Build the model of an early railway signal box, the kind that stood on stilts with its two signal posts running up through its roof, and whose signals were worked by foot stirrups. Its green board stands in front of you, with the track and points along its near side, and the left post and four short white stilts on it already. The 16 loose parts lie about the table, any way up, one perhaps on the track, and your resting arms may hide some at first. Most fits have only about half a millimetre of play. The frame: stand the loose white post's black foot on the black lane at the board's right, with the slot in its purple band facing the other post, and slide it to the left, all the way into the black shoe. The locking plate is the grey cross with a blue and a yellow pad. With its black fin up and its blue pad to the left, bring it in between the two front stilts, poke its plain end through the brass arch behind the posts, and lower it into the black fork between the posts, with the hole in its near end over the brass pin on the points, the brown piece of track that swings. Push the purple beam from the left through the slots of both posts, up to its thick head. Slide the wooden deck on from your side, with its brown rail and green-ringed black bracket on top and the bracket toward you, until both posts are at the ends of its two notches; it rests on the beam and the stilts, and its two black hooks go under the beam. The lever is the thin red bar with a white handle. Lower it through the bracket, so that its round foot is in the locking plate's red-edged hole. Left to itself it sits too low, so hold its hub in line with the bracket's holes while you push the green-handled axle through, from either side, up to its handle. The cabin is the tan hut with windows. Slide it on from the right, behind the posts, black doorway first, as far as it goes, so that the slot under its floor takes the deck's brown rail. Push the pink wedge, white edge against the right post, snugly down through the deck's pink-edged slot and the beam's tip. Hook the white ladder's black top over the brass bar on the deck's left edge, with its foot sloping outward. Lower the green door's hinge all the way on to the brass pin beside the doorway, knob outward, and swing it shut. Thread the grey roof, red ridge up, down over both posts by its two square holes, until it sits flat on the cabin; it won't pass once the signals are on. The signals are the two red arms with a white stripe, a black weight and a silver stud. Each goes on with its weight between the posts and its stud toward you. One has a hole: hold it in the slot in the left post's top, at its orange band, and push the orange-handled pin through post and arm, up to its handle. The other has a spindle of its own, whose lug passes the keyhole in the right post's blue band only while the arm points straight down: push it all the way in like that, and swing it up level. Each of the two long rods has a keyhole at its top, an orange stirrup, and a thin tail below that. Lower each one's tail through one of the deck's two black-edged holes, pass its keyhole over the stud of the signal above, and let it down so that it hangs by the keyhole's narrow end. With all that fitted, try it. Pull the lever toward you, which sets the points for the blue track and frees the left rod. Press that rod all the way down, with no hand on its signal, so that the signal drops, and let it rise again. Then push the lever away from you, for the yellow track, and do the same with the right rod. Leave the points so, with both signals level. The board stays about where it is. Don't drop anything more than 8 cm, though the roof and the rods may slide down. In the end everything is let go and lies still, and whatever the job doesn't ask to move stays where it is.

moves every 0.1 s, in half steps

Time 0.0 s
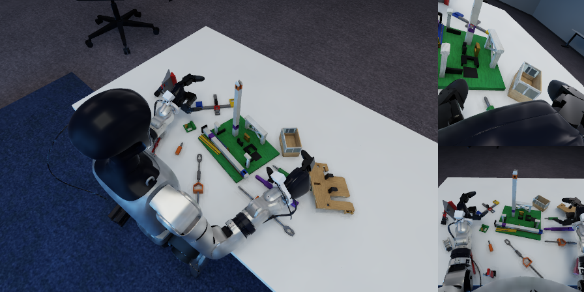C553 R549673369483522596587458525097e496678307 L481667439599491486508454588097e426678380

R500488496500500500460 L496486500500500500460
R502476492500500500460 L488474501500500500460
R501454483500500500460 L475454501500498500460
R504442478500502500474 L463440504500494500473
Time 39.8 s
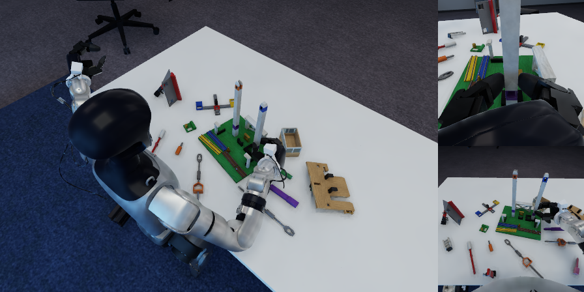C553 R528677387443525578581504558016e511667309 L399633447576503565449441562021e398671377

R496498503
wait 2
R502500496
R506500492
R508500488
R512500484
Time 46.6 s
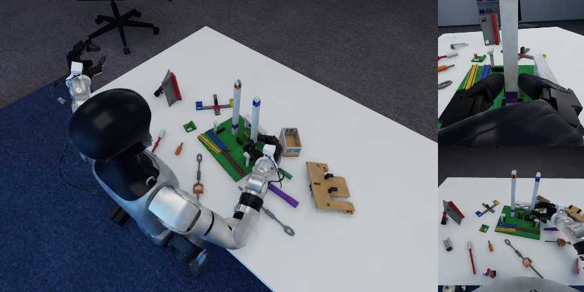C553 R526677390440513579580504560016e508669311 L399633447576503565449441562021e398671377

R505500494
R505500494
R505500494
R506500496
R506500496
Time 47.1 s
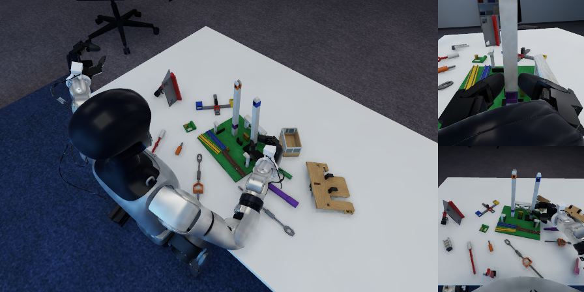C553 R526677389440512579580504560016e508669311 L399633447576503565449441562022e398671377

R505500498
R505500498
R505500498
R505500498
R504500497
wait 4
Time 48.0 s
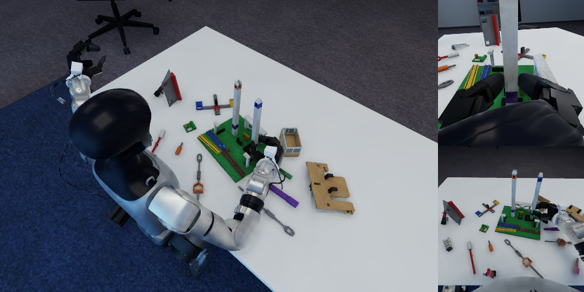C553 R526677389440513579580504560016e509669311 L399633447576503565449441562022e398671377

hold
R498500504
R498500504500500500516
R498500504500500500516
R498500504500500500512
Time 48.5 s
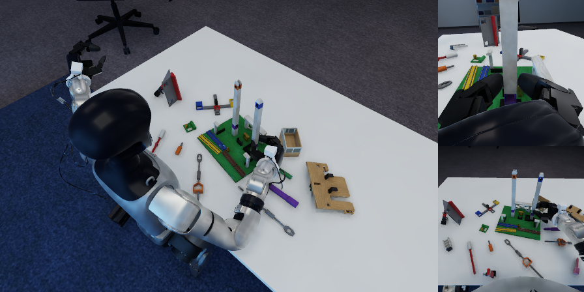C553 R527676389441512580581503559019e509669311 L399633447576503565449441562022e398671377

R496504500497498501508
R496506500497498501507
R496506500497498501506
R498506499497500501505
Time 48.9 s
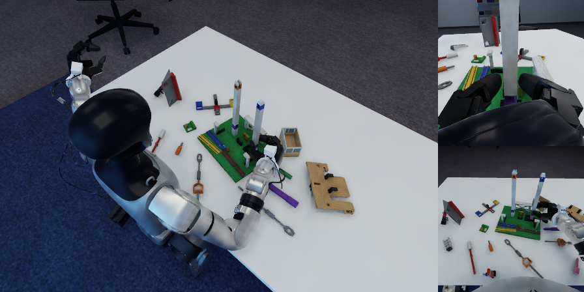C553 R526676389441512580580503559022e509669311 L399633447576503565449441562022e398671377

R498504499497500501505
hold
hold
hold
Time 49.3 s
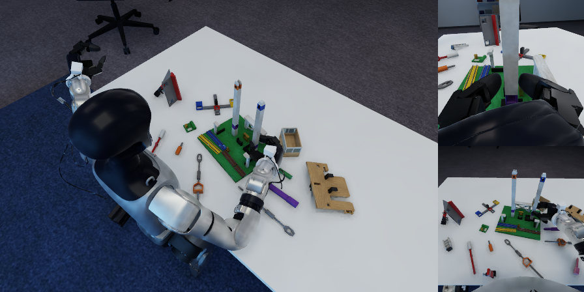C553 R526677389440513579580504560022e509669311 L399633447576503565449441562022e398671377

hold
hold
hold
hold
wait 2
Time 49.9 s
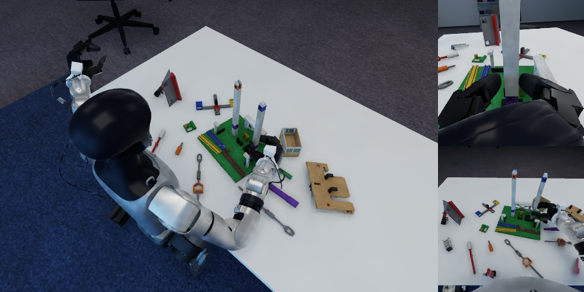C553 R526676389440513579580504560022e509669311 L399633447576503565449441562022e398671377

hold
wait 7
R509500491
R515498483
R517498479
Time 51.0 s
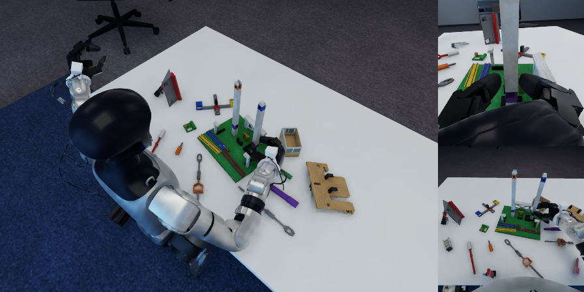C553 R527677388441514579580503560022e509669310 L399633447576503565449441562022e398671377

R515496483
R512496484
R512496484
R511498485
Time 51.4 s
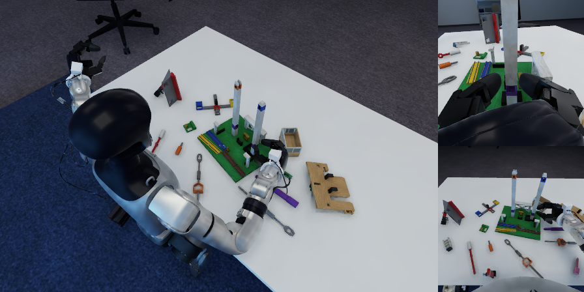C553 R529676385441514579580504559022e509668308 L399633447576503565449441562022e398671377

R511496485
R510496489
R508498493
R505500498
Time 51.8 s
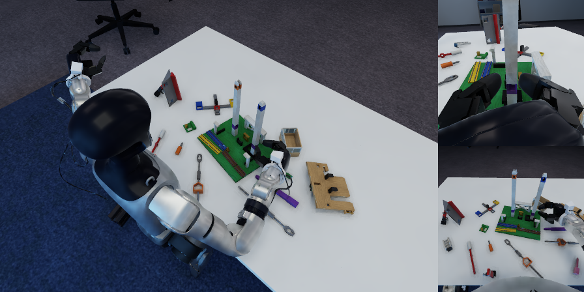C553 R530676384440514579580503560022e510667307 L399633447576503565449441562022e398671377

R504502497
R504502497
hold
hold
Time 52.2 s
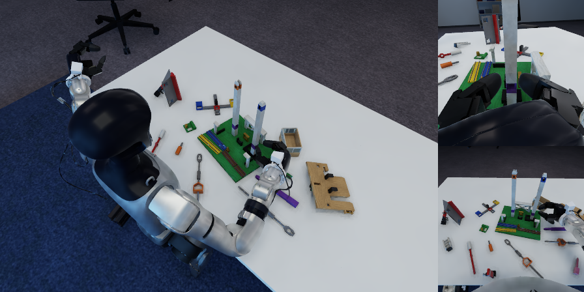C553 R531676383441513579580503559022e510667307 L399633447576503565449441562022e398671377

hold
R501508498487494500476
R502518496471490501476
R500526496460486501486
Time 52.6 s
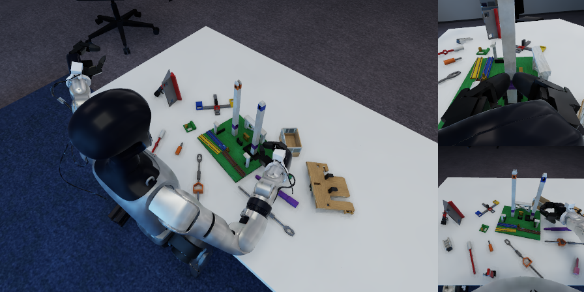C553 R531677383438521575578509562001e512665307 L399633447576503565449441562022e398671377

R496530494456486504500
R497532492454486503500
R500532491454486503500
R502534490453486500500
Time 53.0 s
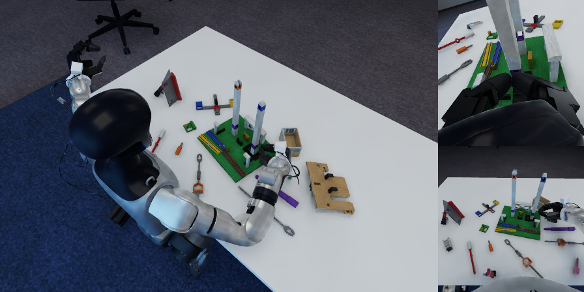C553 R530680382430536561571526565000e516659311 L399633447576503565449441562022e398671377

R502534490453488500500
R500536491455490501500
R498534490460490501500
R499530493469492501500
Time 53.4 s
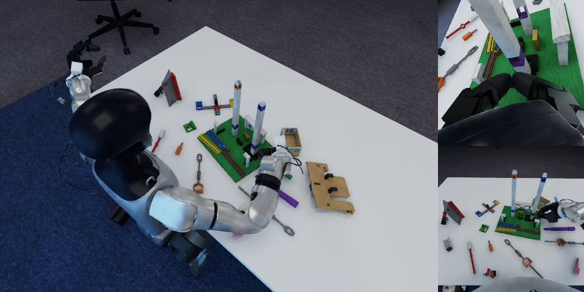C553 R530685381425548546565542563000e519654317 L399633447576503565449441562022e398671377

R497524496477496498500
R496518500484498497500
R492514503487498498500
R494512504487496498500
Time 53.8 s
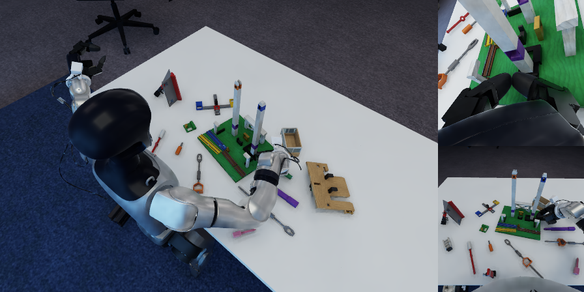C553 R528688380424552539563548560000e519653320 L399633447576503565449441562022e398671377

R496508503490498498500
R501504503493500497500
hold
R505498503
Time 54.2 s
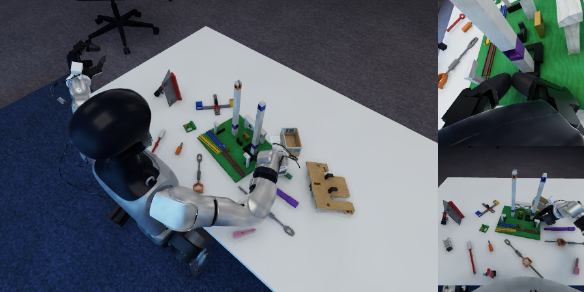C553 R527690380423553537563550559000e519653321 L399633447576503565449441562022e398671377

R505498503
R504498502
hold
R497498507
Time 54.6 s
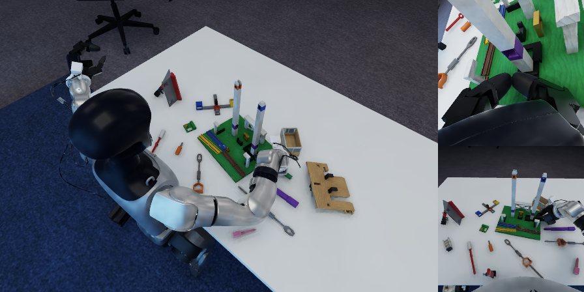C553 R527689381424554536564550559000e519652322 L399633447576503565449441562022e398671377

R494498513
R492500512
R493502510
R494502513
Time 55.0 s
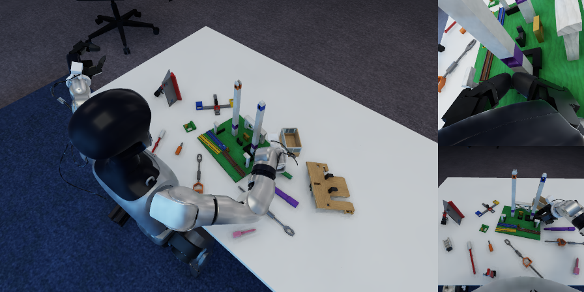C553 R526689383424554536564550559000e518653323 L399633447576503565449441562022e398671377

R491500514
R497500507
hold
hold
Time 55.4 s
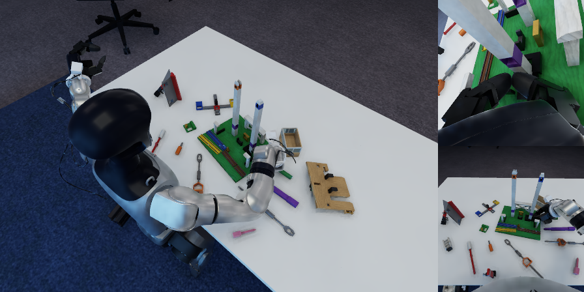C553 R525689384424554536564550559000e518653325 L399633447576503565449441562022e398671377

hold
R497500505
R493500510
R493500510
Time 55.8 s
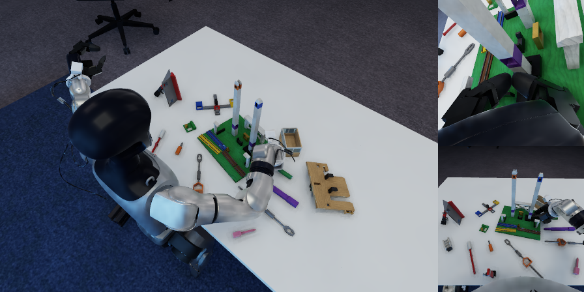C553 R524689385424554536564550559000e518653326 L399633447576503565449441562022e398671377

R494502508
R495502506
R495500506
R496500505
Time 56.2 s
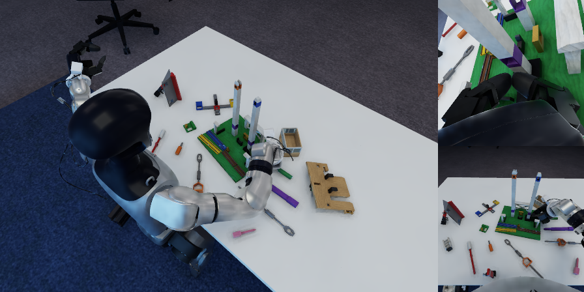C553 R524689386424554536564550559000e517653327 L399633447576503565449441562022e398671377

hold
hold
hold
R508496493502498501531 L526506497502508514515
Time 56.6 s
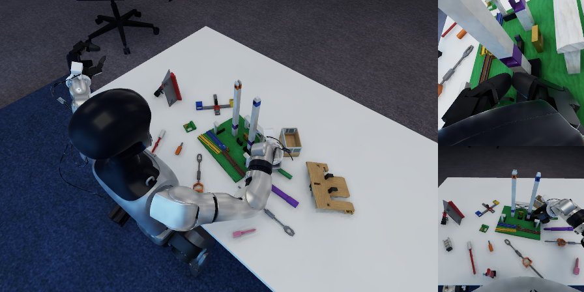C553 R524689386424554536564550558002e517653326 L399633447576504565449440562023e397671376

R518494482502498501531 L552512494504516529515
R531480468498496495526 L570516493505520540512
R538472458495494491517 L572516492506522543509
R533456454488488483511 L571516491507520541507
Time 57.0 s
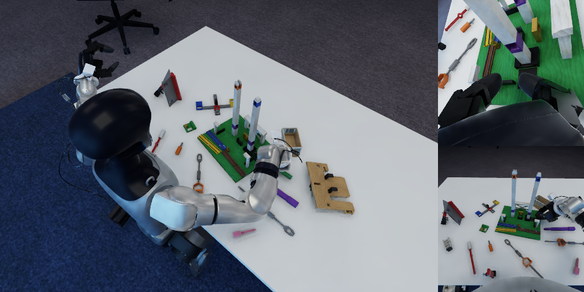C553 R530685380426558534565548559022e520649323 L410635447581519556471430566031e396670375

R525444457484486477508 L566516492506520538506
R516454466484490482507 L549512495504514529505
R501452474481498480506 L552514494506514529505
R493442483479506474505 L559518493506516534505
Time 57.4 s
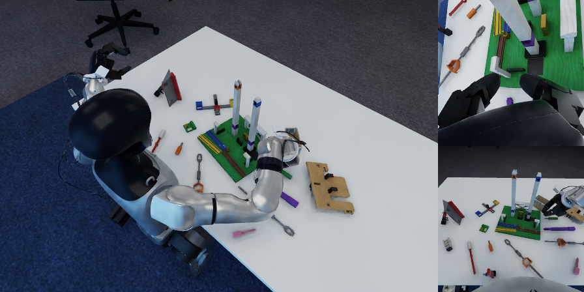C553 R532675376433570525568544558025e522642320 L421637446581534548492425566031e394669376

R485446489494516475505 L568522492507520541505
R480464491512524484500 L570524493506520543505
R494476488528524491500 L570528493506520543505
R509476486538520494500 L569530495505520540505
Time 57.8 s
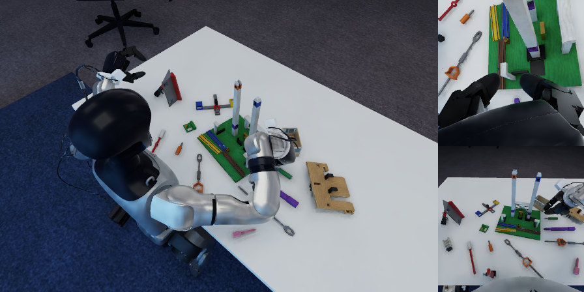C553 R530670374444574536578534552025e522643317 L434641444576553539521424562032e393665378

R515486469544512496500 L569532495508520539505
R513490453546506496500 L568534497505518540505
R520498443538494485500 L563534497506516538500
R527502444532484475500 L559534497505516536500
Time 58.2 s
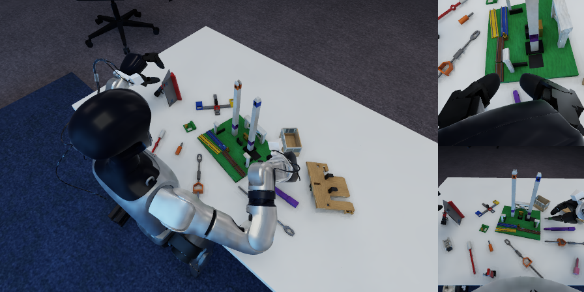C553 R532673364446566552580521556025e518652303 L448647443566569531547430555032e394662384

R526500459520484476500 L540528499503510526500
R525506470511480472500e484486446 L544528501504512529500
R531516468500478467500 L555532500507514532500
R524520474498486477500 L539522503506510525500
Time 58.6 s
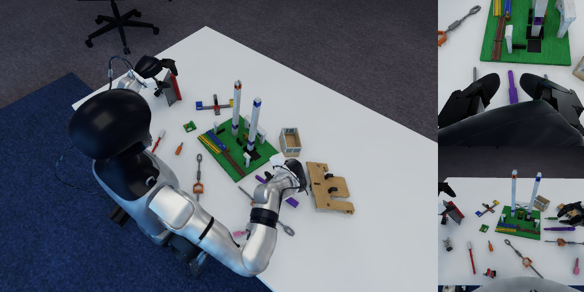C553 R537675358451572550575506566025e515651292 L458653441555579527564439548032e396659389

R516526481491486478500 L539530501505510527500
R517532479483484474500 L548534501506512529500
R515530478485488480500 L539524503507510523500
R511534481480490482500 L539530503506510525500
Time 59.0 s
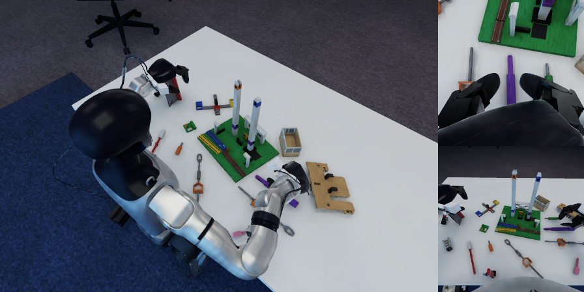C553 R539680356457581541569501572025e514650291 L466659440544586524576450541032e401658393

R509538482475492479500 L547534503506512529500
R508532484478496481500 L542524505507510523500
R505528489478498481500 L544534501503510526500
R503524495476500475500 L551538500504512529500
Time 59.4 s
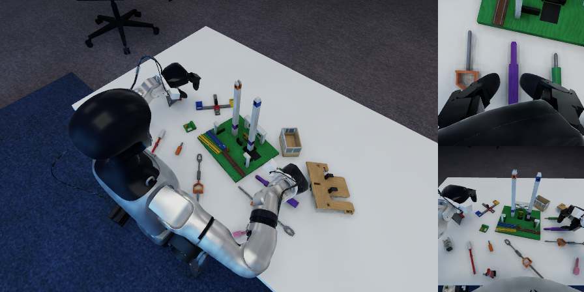C553 R540685355466590528567502575025e515650292 L475665439531592523587463532032e407657397

R503520495479500479500 L544528501505510522500
R499518497479504479500 L543534503506510525500
R498512504479506474500 L552536503507512528500
R498510504484506477500 L547526503507512523500
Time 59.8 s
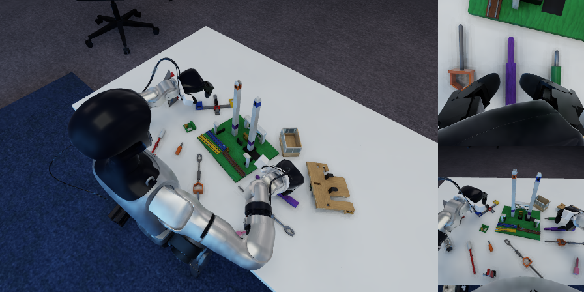C553 R539687356479596518567501574025e517650296 L484673438517596523595477524032e416656400

R501510494488506488500 L543530503506510525500
R503506493494504495500 L546528502506512525500
R503502495 L548526501507512523500
R503502495 L527514504505506513500
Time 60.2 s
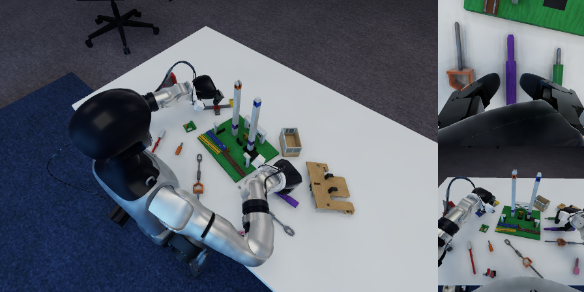C553 R539688356482597515568501573025e517650297 L491680437504597524598492516032e425655402

R503500495 L525510503504504511500
R503502495 L530504503505506509500
R503502495 L532502502505506509500
L525500503504506506500
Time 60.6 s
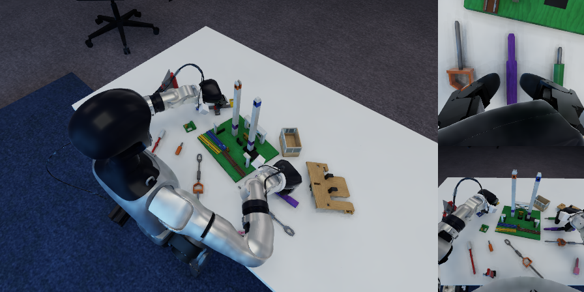C553 R539688356483597514569501573025e517650297 L494684437497597525599500512032e430655402

L525496503505504504500
L525494503504504502500
L526494501504504502500
L525492503504504502500
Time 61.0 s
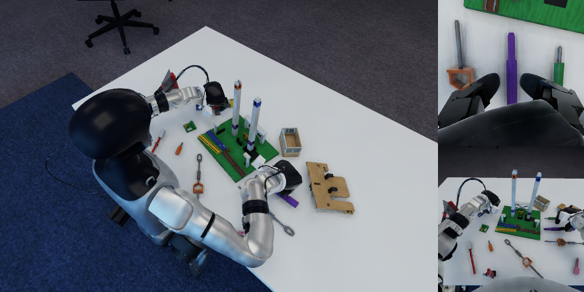C553 R540688356483597514569501573025e517650297 L496687437493596525599505510032e433654402

L524490500504504502500
L519486502
L516484503
L517480501504502495500
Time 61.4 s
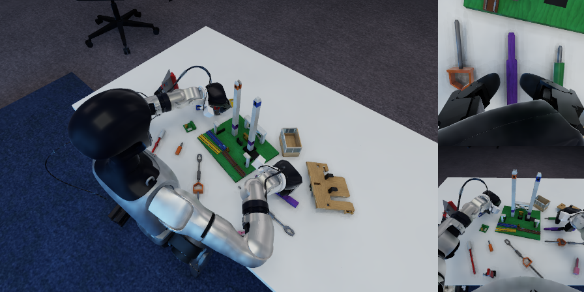C553 R540688355483597514569501573025e517650297 L497688437490596525599508509032e435654401

L517480501505502494500
L517478501503502493500
L518478500503502493500
L513484502
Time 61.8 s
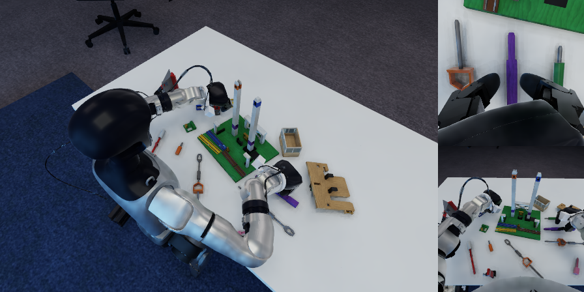C553 R540688355483597514569501573025e517650297 L498687437492596527599506508032e436653401

L507488503
L504492502
hold
hold
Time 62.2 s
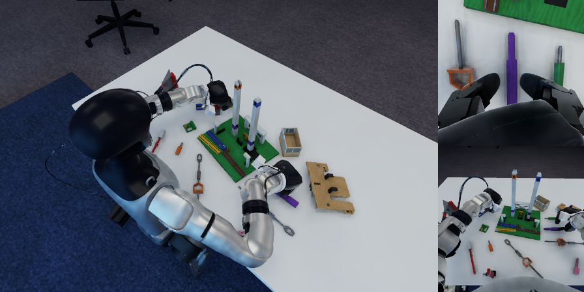C553 R540688355483597514569501573025e517650297 L499685437493596527600505508032e436653401

hold
hold
L500512504
L499522506502498501500
L498526508
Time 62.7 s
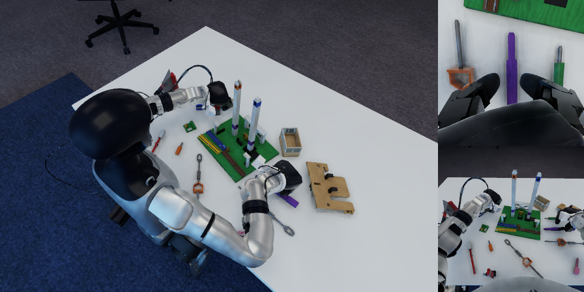C553 R540688355483597514569501573025e517650297 L499687438494596528600504509032e437654401

L499524506
L497526505
L498524504
L498520504
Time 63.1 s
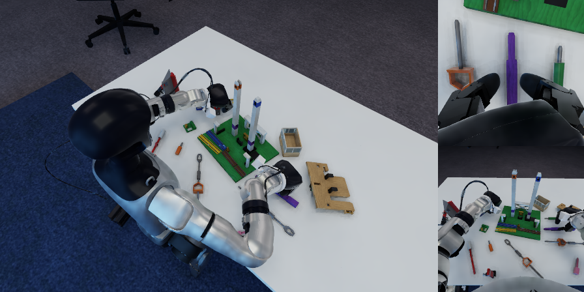C553 R540688355483597514569501573025e517650297 L499690439493596528599504510032e438654400

L498518504
L499516502
L500510500
L500504500
